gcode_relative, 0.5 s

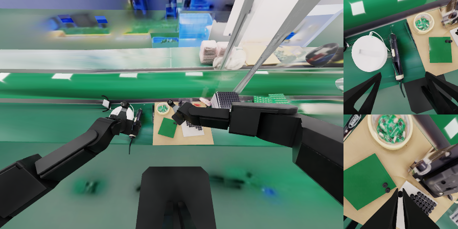R 530 -18 46, 28 10 -95, 69 -71 13, 9. L 454 239 126, 47 -13 -87, -27 -96 0, 99. Base. Camera 216 27 632, 50 0 -87, 0 -100 0

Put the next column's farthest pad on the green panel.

T1 G91 G1 X-33.4 Y53.3 Z-2.9 A1.3 B0.6 C3.8 S7.9
T2 G91 G1 X0.0 Y0.0 Z0.0 A0.0 B0.0 C0.0 S100.0
